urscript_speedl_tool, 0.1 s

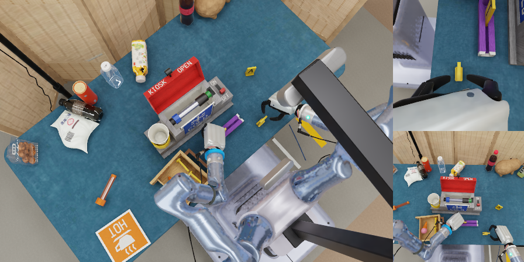R 293 1207 331, -37 86 -35, -69 0 72, 28, tips -2 76 130, 0 127 136, -11 89 83, -29 88 79, -49 93 78. L 75 1239 235, -1 100 1, 15 -1 99, 21, tips 8 72 133, 10 117 139, 16 85 84, 33 86 78, 51 92 73. Camera 1292, 1 98 22, 100 -1 0

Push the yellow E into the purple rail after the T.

speedl(in_tool([-0.039, 0.007, 0.084, 0.00, 0.00, 0.00]), a=5) # right
rq_move(171) # right
set_thumb([0.000, 0.000, 0.000]) # right
set_index([0.000, 0.000, 0.000]) # right
set_middle([0.000, 0.000, 0.000]) # right
set_ring([0.000, 0.000, 0.000]) # right
set_little([0.000, 0.000, 0.000]) # right
speedl(in_tool([0.000, 0.000, 0.000, 0.00, 0.00, 0.00]), a=5) # left
rq_move(255) # left
set_thumb([0.000, 0.000, 0.000]) # left
set_index([0.000, 0.000, 0.000]) # left
set_middle([0.000, 0.000, 0.000]) # left
set_ring([0.000, 0.000, 0.000]) # left
set_little([0.000, 0.000, 0.000]) # left
